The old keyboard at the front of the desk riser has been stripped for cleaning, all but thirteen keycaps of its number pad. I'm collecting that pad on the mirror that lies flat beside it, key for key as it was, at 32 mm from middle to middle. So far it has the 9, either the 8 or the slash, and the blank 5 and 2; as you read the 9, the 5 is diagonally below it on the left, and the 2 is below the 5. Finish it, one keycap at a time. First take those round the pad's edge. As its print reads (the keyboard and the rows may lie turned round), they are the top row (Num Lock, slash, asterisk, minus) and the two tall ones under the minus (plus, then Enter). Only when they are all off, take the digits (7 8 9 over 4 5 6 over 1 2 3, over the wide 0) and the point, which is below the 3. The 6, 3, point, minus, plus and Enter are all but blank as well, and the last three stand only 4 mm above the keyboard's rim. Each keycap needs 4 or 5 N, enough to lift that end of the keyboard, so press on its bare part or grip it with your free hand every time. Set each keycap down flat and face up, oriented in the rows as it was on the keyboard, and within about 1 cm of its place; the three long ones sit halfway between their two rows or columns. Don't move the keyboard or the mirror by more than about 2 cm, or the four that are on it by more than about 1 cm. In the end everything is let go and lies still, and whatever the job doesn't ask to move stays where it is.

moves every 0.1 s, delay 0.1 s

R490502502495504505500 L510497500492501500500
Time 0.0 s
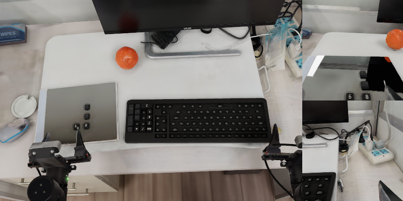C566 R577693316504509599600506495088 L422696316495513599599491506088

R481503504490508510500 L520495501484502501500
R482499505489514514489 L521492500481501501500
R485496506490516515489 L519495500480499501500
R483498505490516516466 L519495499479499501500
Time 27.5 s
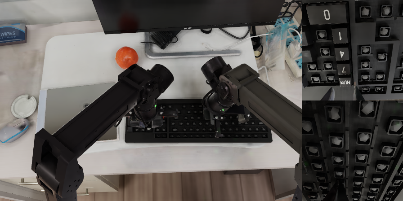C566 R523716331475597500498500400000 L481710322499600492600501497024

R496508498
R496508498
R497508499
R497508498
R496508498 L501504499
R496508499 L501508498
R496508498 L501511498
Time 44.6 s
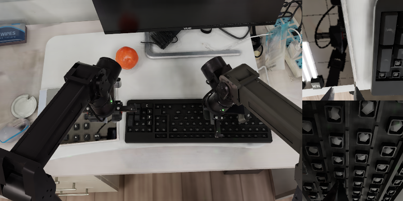C566 R523716331475597500498500400000 L458706326500600494600500498024

R497508498 L517501502
R496508498 L516502502
R496508498 L516502502499500501500
R496508498 L513501502
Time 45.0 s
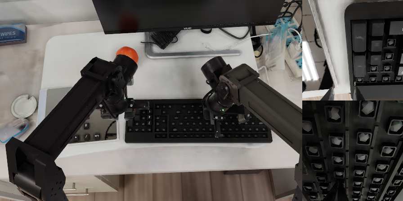C566 R523716331475597500498500400000 L463706327499600494600500498024

R496508498 L510501501498500501500
R497508498 L507501500
R496508498 L504504499
R496508498 L502506499
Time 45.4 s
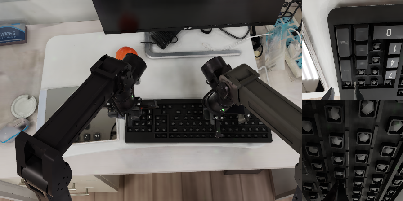C566 R523716331475597500498500400000 L467707327499600492600501498024

R497508498 L501508499
R496508498 L500508499
R496508498 L500504500
R497508498
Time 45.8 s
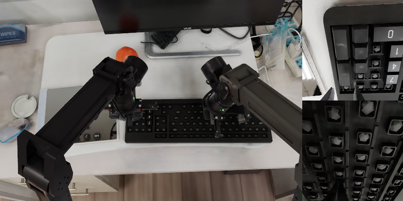C566 R523716331475597500498500400000 L467709327499600492600501498024

R496508498
R496508498
R497508498
R496508498
R496508499
R497508498
R497508498
R496508498
R496508499
R497508498
R497508498
R496508498 L500505499
R496508498 L500510499
R497508498 L500512500
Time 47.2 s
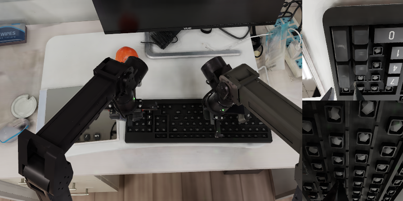C566 R523716331475597500498500400000 L467711327498600491600502498024

R497508498 L500511500
R496508498 L500509500
R496508498 L500507500
R497508498 L500505501
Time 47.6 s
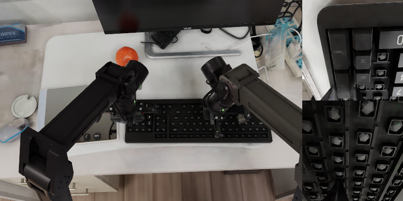C566 R523716331475597500498500400000 L467714327498600492600502498024

R496508498 L500503501
R496508498 L500503501500500499476
R497508498 L500503501500500499476
R497508498 L501503500500501500485
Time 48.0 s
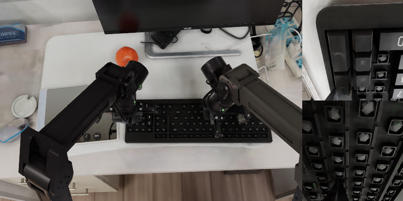C566 R523716331475597500498500400000 L467714327499600492600501498016

R496508498 L501503500501501500485
R496508498 L500503501501500500485
R497508498 L500499501
R497508498 L500495501
R496508498 L500491501
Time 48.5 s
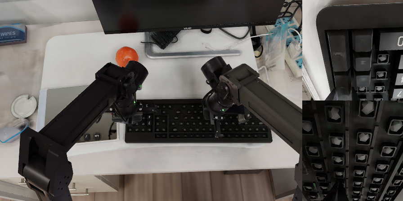C566 R523716331475597500498500400000 L467714327499600492600501498016

R497508498 L500487501
R496508499 L500480501
R496508498 L500474502
R497508498 L499482499
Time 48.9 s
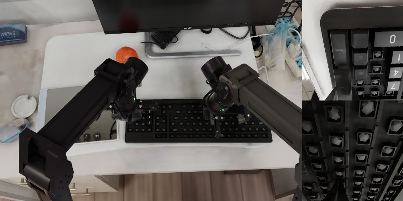C566 R523716331475597500498500400000 L467709328499600492600501498016

R497508498 L499491498
R496508498 L499496498
R497508498 L499496499
R497508498 L499497499
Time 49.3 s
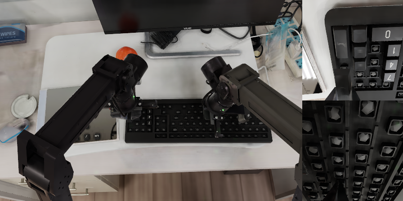C566 R523716331475597500498500400000 L467708328499600492600501498016

R496508498 L499497499
R496508498 L500497499
R497508499 L500497500
R497508499
R496508498
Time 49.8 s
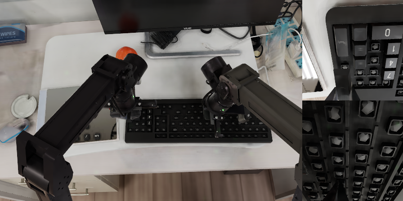C566 R523716331475597500498500400000 L467707328499600492600501498016

R496508498
R497508498
R496508498
R496508498 L485498500
R497508498 L470496499501499500490
R496508498 L467496500501498500490
R496508498 L468500500
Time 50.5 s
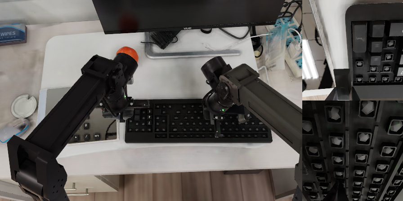C566 R523716331475597500498500400000 L458705327499600493600501501016

R497508499 L467502500501500500490
R496508498 L463502501
R496508498 L473502501
R497508498 L473503501501501500490
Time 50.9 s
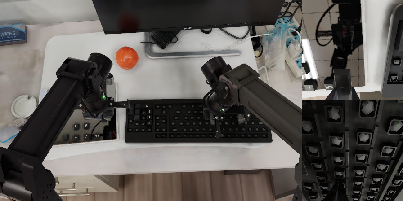C566 R523716331475597500498500400000 L446705327499600494600501502016

R497508498 L469504500
R496508498 L462504501502500500490
R497508498 L474504501
R497508498 L474505501
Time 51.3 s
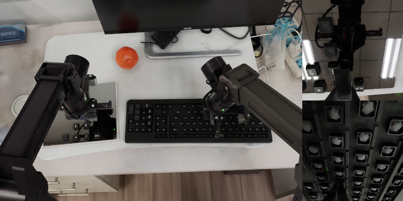C566 R523716331475597500498500400000 L434706327499600495600501503016

R496508498 L469507501501501499490
R496508498 L463508500501499499490
R496508498 L476506501
R497508498 L480510501502501499490
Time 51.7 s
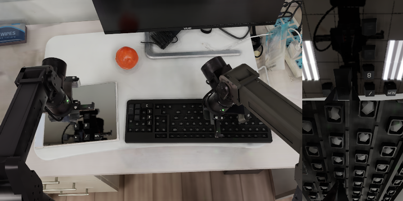C566 R523716331475597500498500400000 L422708327499600496600501505016

R496508498 L478516501502500499490
R496508498 L483518502
R497508498 L495517503
R496508498 L501515502
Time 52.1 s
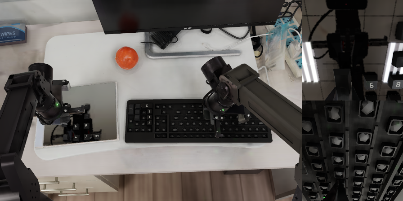C566 R523716331475597500498500400000 L416713327500600498600500505016

R496508498 L501512502
R496508498 L501508502
R496508498 L501507501
R497508499 L501505501500501499514
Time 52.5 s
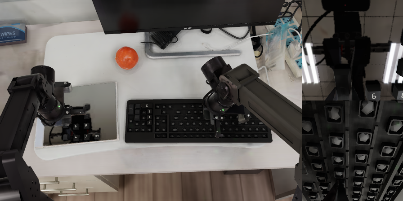C566 R523716331475597500498500400000 L416716327500600498600500505016

R497508498 L501504501500501499508
R496508498 L501504501500500499505
R497508498 L501504500
R497508498 L501503500
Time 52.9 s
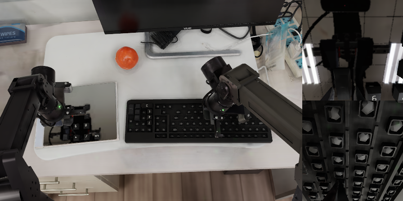C566 R523716331475597500498500400000 L416716327500600498600500505024

R496508498
R496508499 L500493501500501500500
R497508498 L500484500500502500500
R497508498 L503484500500510500500
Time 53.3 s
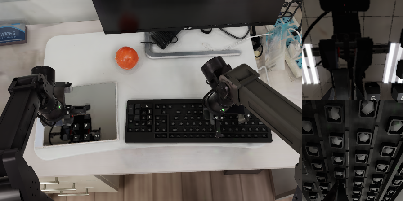C566 R523716331475597500498500400000 L416714328500600498600500504024

R496508498 L506487499499518499500
R496508498 L512490501500522499500
R497508498 L516491503500523499500
R497508498 L521492504500523499500
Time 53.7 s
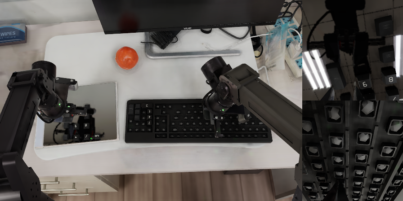C566 R523716331475597500498500400000 L421710329501600498597498476024

R497508498 L523492505499523499500
R497508498 L527493505499523499508
R496508498 L529494505499522499508
R496508498 L531495506499522499509
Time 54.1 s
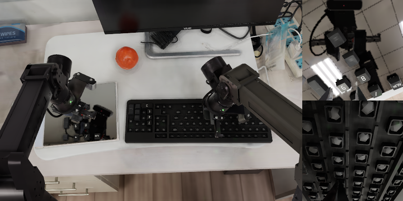C566 R523716331475597500498500400000 L430708331502600497588497452031

R496508498 L532496506499522499506
R496508498 L533496507499522499508
R497508498 L534496507499522499506
R496508498 L534497506499522500506
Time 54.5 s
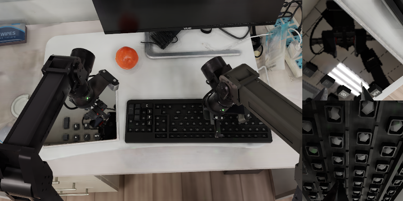C566 R523716331475597500498500400000 L443707334502600496570496429041

R496508498 L533497506499522500500
R496508498 L531498506499522500500
R497508498 L528499506499522500500
R496508498 L526500505498523500500
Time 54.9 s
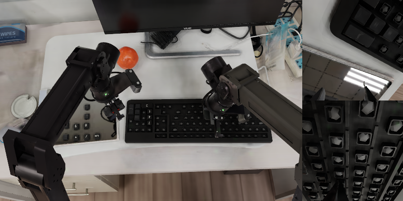C566 R523716331475597500498500400000 L457707337502600494544494410044

R496508498 L522500504499521500500
R497508498 L513500502499514500500
R497508498 L510499502499514500500
R496508499 L511500502499516501500
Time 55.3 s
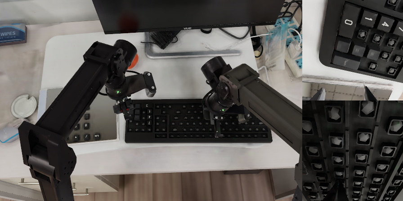C566 R523716331475597500498500400000 L462707339501600493527493404044

R497508498 L510501500499514501500
R497508498 L507501500499516501500
R497508498 L505501501499519500500
R496508498 L503501500500514500500
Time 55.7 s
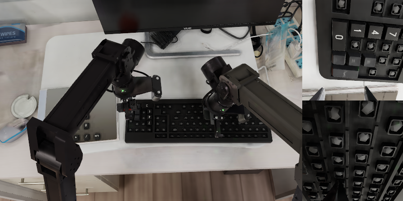C566 R523716331475597500498500400000 L466708339500600492506492401044

R496508498 L500503499500508501500
R496508498 L499505499500503501500
R496508498 L499506500500502500500
R496508498 L500506500
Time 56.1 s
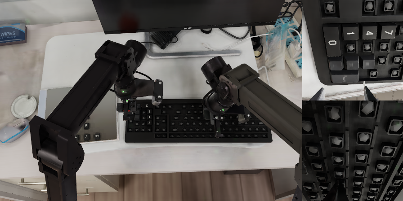C566 R523716331475597500498500400000 L466710339499600492499492400044

R496508498 L500503500
R496508499
R497508498
R497508498
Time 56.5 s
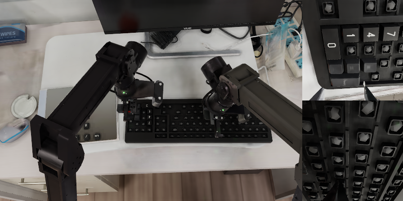C566 R523716331475597500498500400000 L466711339499600492499492400044

R496508498
R496508498
R497508498
R497508498
R496508498
R496508498
R497508498
R497508498
R496508498
R496508498 L500503500
R497508498 L500508500500501500500
R497508498 L500510500
R497508498 L501510501
R496508498 L501507502
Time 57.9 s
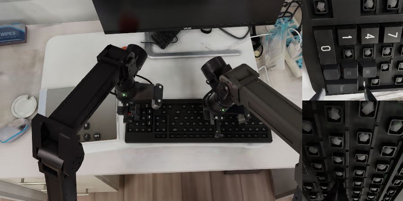C566 R523716331475597500498500400000 L466714338499600491498491400044

R496508498 L501505502
R497508498 L501504501
R496508498 L501503501
R496508498 L501503501500500500460
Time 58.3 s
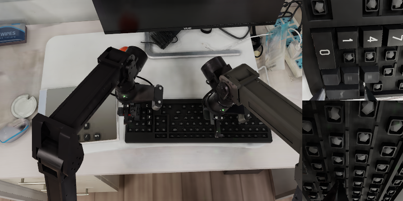C566 R523716331475597500498500400000 L466715338499600492498491400044

R497508498 L501502501500500500460
R496508498 L500502500500500500465
R496508498 L500502500500500500464
R497508498 L500502500500500501465
R496508498 L500499500
R496508498 L500495500
R497508498 L500490501
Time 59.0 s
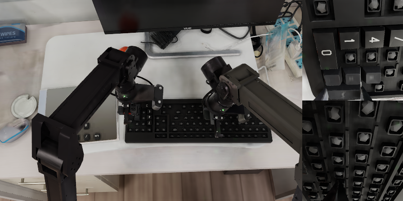C566 R523716331475597500498500400000 L466715339499600492498492400037

R497508498 L500486502
R496508498 L500480502
R497508498 L500477501
R497508498 L500484500
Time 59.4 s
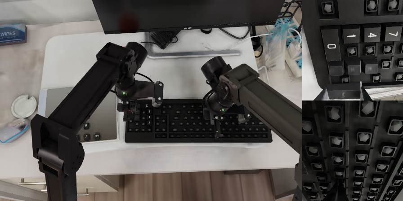C566 R523716331475597500498500400000 L467709340499600492498492400037

R496508498 L499493499
R496508498 L499498499
R497508498 L500498501
R497508498 L500498501
